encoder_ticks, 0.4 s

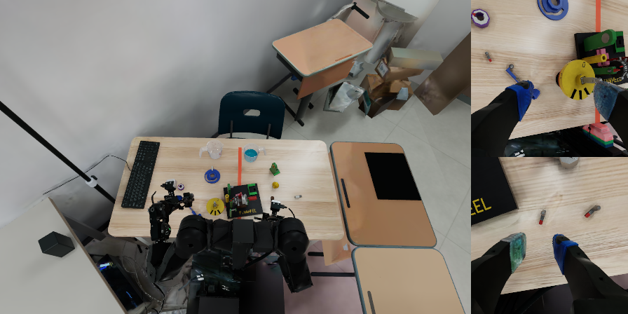R joints -31 14 -15 111 12 -29 -44, 179 -157 77, 49 -9 -87, -18 -98 0, 24. L joints 32 -34 -35 118 -70 -6 68, 221 242 211, 57 -34 -75, -1 -91 41, 55. Camera -172 31 1268, 50 0 -87, 3 -100 2
1692,2213,1881,3309,2190,1722,1552,24,2406,1666,1645,3393,1249,1985,2825,55

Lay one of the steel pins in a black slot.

1700,2179,1900,3257,2180,1760,1583,24,2406,1666,1645,3393,1249,1985,2825,56
